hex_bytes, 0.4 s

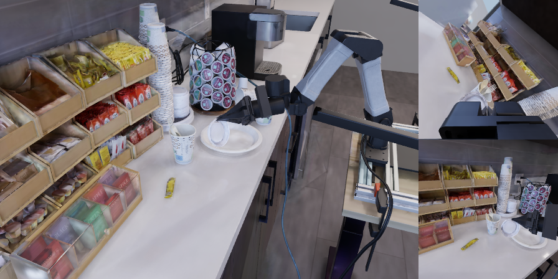R 32 528 1034, -97 8 -23, -21 -76 62, 2. Camera 681, 0 50 86, 100 0 0

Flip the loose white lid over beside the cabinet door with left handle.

9AC6757E082E941496FFF
